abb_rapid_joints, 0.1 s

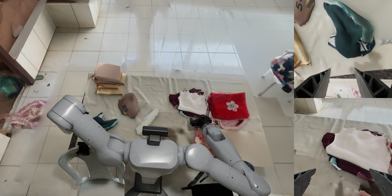R joints 13 28 -46 -131 66 14 -7, 351 -310 173, 78 20 -59, 25 -97 0, 82. L joints 106 61 -32 -126 -12 -12 21, 250 463 197, 46 1 -89, -85 30 -43, 37. Camera -188 28 1292, 51 2 -86, 7 -100 1
T_ROB_R: MoveAbsJ [12.9,27.7,-46.1,-131.3,66.0,14.3,-6.8], vmax, fine, tool0;
T_ROB_R: g_MoveTo 82.1;
T_ROB_L: MoveAbsJ [106.2,61.4,-31.7,-126.4,-12.2,-12.0,21.1], vmax, fine, tool0;
T_ROB_L: g_MoveTo 36.7;

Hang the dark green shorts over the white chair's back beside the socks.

T_ROB_L: MoveAbsJ [107.0,59.8,-34.7,-126.4,-23.3,-12.1,16.4], vmax, fine, tool0;
T_ROB_L: g_MoveTo 37.3;
